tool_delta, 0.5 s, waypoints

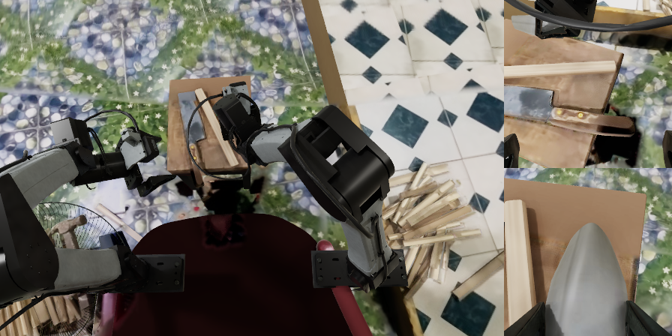R -36 757 352, -19 71 67, 97 3 25, 51. L -203 681 202, 74 59 33, 41 -1 -91, 98. Camera 827, 1 97 25, 100 -1 0

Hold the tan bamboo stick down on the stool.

R500515528463502532497 L502493497500501499501
